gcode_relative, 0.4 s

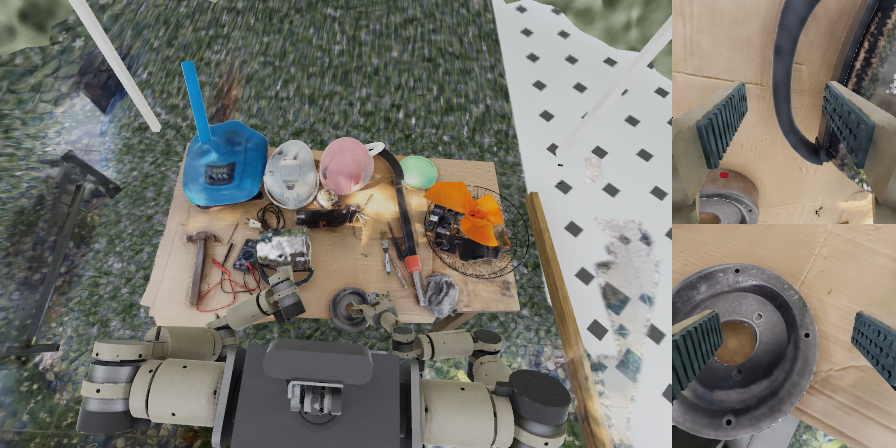R 335 -108 73, 51 27 -82, 47 -88 0, 76. L 363 150 91, 25 4 -97, 94 22 25, 50. Camera -15 -24 1326, 45 3 -89, 7 -100 1

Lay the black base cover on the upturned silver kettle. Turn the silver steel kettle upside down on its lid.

T1 G91 G1 X-0.4 Y0.2 Z-46.5 A0.2 B-0.6 C0.1 S72.5
T2 G91 G1 X13.1 Y2.4 Z-49.2 A0.1 B0.1 C0.0 S46.8
